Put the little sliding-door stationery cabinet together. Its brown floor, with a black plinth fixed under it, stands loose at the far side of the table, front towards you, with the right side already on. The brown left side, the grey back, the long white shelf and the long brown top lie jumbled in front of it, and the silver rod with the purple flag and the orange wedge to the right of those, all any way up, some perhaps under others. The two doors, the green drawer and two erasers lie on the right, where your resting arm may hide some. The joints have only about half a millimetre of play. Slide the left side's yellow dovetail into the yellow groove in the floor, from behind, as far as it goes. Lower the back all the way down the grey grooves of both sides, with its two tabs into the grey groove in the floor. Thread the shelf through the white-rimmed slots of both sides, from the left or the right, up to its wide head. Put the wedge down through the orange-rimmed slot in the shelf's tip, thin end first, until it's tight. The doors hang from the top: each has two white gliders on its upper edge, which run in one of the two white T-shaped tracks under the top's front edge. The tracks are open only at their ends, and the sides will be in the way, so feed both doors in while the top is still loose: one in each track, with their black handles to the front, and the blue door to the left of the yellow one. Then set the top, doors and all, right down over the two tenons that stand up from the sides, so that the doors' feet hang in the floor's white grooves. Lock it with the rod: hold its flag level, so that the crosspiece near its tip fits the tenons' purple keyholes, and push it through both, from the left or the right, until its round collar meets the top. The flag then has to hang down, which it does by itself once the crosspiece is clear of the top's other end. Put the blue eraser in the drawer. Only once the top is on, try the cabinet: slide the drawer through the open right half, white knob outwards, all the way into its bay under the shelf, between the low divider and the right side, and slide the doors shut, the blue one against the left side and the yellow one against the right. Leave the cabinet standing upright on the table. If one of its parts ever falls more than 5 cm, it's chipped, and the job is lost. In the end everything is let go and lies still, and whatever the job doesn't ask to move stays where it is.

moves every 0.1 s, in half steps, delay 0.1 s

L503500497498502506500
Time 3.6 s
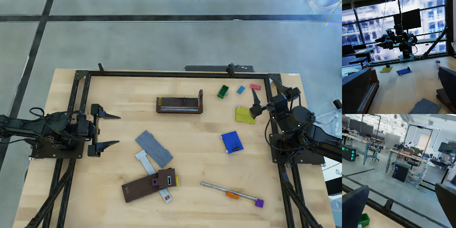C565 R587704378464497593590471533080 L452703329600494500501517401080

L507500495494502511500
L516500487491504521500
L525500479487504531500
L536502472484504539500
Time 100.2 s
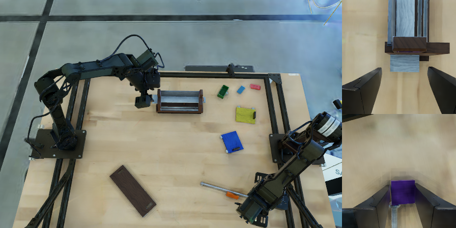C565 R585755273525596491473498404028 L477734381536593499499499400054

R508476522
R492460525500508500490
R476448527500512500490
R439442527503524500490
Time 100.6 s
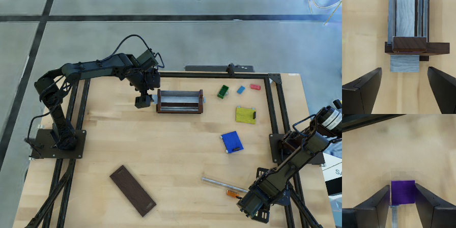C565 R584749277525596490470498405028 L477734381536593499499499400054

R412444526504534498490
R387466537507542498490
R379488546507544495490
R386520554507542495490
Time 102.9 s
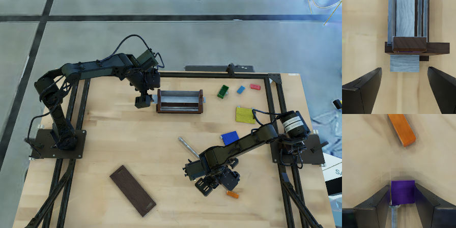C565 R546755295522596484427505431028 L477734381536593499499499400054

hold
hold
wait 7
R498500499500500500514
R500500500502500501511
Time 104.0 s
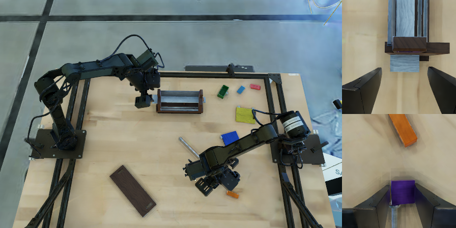C565 R546755295522596485427506431028 L477734381536593499499499400054

R500498500500500500508
hold
hold
hold
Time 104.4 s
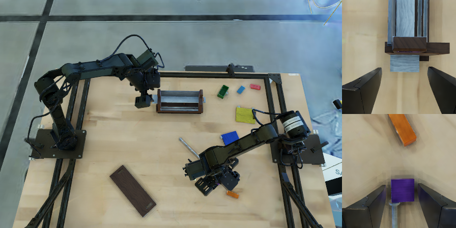C565 R546755295522596485427506432038 L477734381536593499499499400054

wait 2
R499494502
R497488503
R495472503501510498500
R493462502504518498500
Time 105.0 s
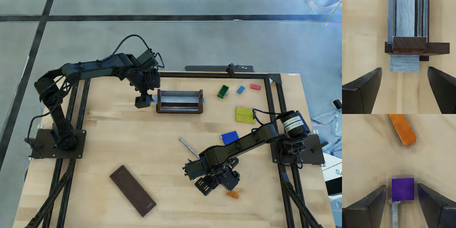C565 R546754295522596485427506432038 L477734381536593499499499400054

R497464497509542492494
R502470494513560487494
R506480487517578486500
R508488484520586485500
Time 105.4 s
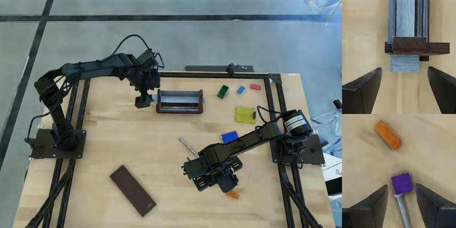C565 R545747294523596485410515460033 L477734381536593499499499400054

R510494482521590484500
R510494482521590484500
R510492482523590485500
R511492483523590485500
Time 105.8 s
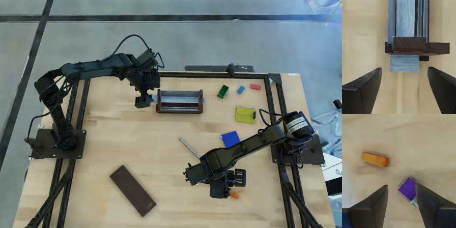C565 R547746291523596486406526523032 L477734381536593499499499400054

R511492483523590485500
R511494483521590487500
R510492482523590488500
R511492483523590488500
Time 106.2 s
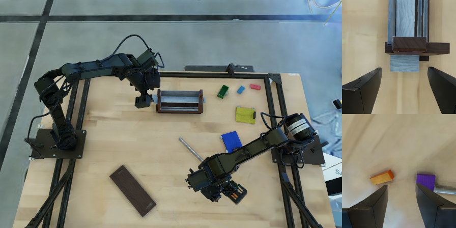C565 R550744287524596488441524577032 L477734381536593499499499400054

R513492485523590488500
R513492485523590488500
R511492486523582488500
R510494488519576490500
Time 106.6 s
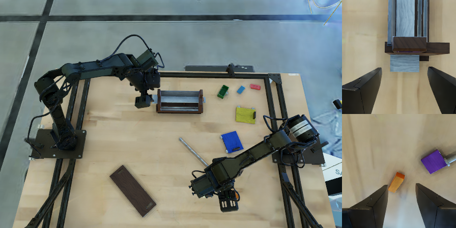C565 R552743284525596490500510599032 L477734381536593499499499400054

R508496491514554493500
R505498494509536495500
R503498497504514498500
hold
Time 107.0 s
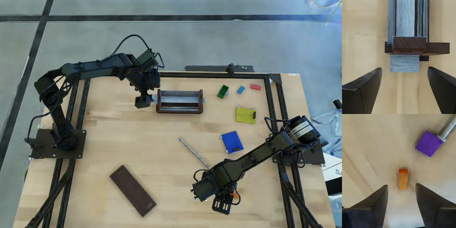C565 R553742282525596491533500594032 L477734381536593499499499400054

hold
hold
hold
R504510498
R507520498
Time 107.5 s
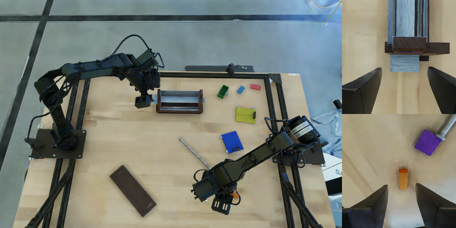C565 R553742282526596491534499594032 L477734381536593499499499400054

R513538497500498500500
R515552497
R515552497
R514542496501500498500
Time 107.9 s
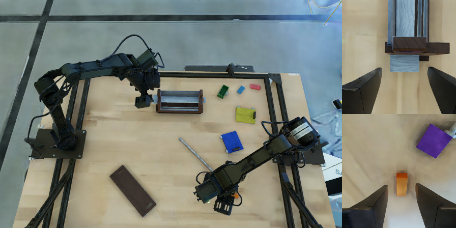C565 R556750282526596492533500594032 L477734381536593499499499400054

R508526496
R504514498
R500506500
hold
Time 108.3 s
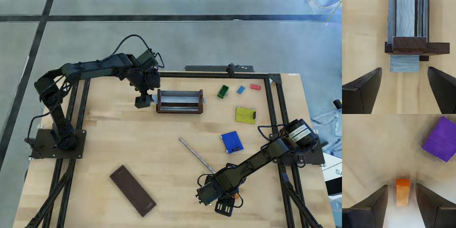C565 R558755281526596492533499595032 L477734381536593499499499400054

R502500501500500500473
R500500500500500500473
R500500500500500500485
R500500500500500500491
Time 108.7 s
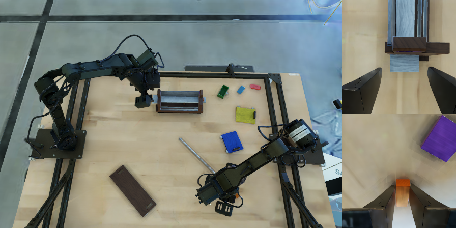C565 R558755281526596492533499594016 L477734381536593499499499400054

R500500500500500500491
R500500500500500500491
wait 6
R500492500
R500484500
R499468514493502505490
R499454530489504507490
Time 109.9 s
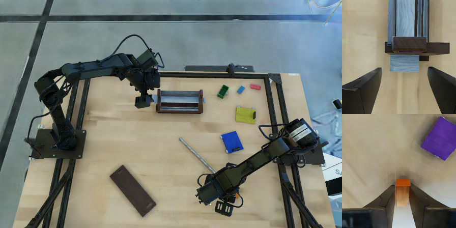C565 R558753281525596491533500594015 L477734381536593499499499400054

R498454563478506518490
R501458587467508527490
R491474599463510542490
R483484597465510552490
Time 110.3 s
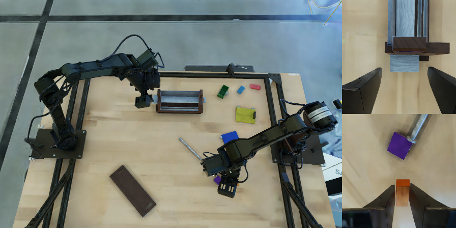C565 R557744295511596473537521591015 L477734381536593499499499400054

R460484599472510562490
R440478601478510568490
R439468613492508573490
R449464621500508575490
